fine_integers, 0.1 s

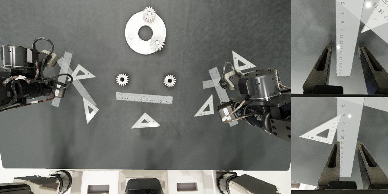R 290 -260 77, 0 0 -100, 43 -90 0, 27. L 338 311 16, 0 1 -100, -33 -94 -1, 42. Camera 380 -3 563, -16 1 -99, 1 -100 -1
28976,-26037,7706,-30622,-6916,-39,2708,33790,31057,1609,-30891,5323,-17,4156

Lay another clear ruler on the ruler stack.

28841,-20544,7370,-29508,-10414,82,1414,33659,31099,1005,-30861,5267,75,3877
